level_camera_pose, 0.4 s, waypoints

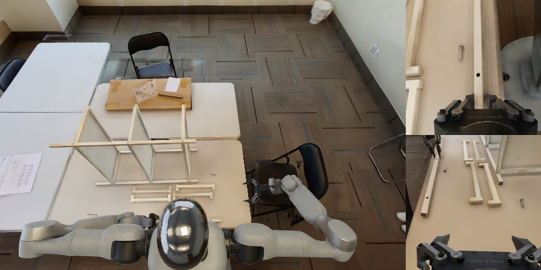R 251 1276 416, -76 64 7, 9 0 100, 102. L -232 1374 268, 44 87 20, 1 21 -98, 21. Camera 1387, 1 84 55, 100 -1 0
R563819354424564507509500600102 L442843317544587520501521402021

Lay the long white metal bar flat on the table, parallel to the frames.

R563819354424564507509500600101 L442844317545587520501521402000
